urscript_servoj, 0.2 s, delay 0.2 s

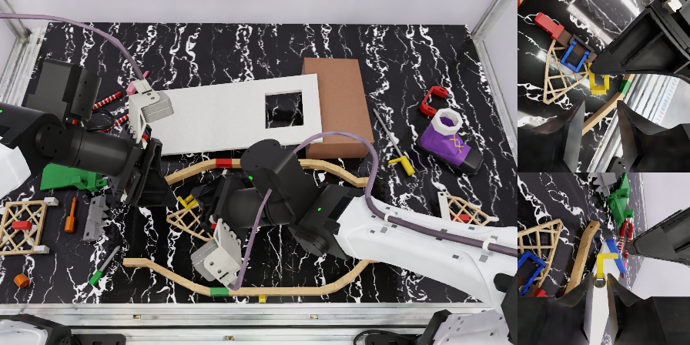R joints 51 91 50 7 -30 -93, 235 77 137, 7 87 -49, 30 45 84, 12. L joints -15 81 63 -50 48 21, 235 126 167, 6 -78 -63, -74 -46 50, 33. Camera -10 -11 724, 45 -1 -89, 0 -100 1
servoj([0.8987, 1.5854, 0.8745, 0.1207, -0.5155, -1.6201]) # right
rq_move(218) # right
servoj([-0.2670, 1.4107, 1.0962, -0.8726, 0.8293, 0.3644]) # left
rq_move(157) # left

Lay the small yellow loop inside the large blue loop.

rq_move(255) # right
servoj([-0.3199, 1.4464, 1.0433, -0.7652, 0.8028, 0.2884]) # left
rq_move(155) # left
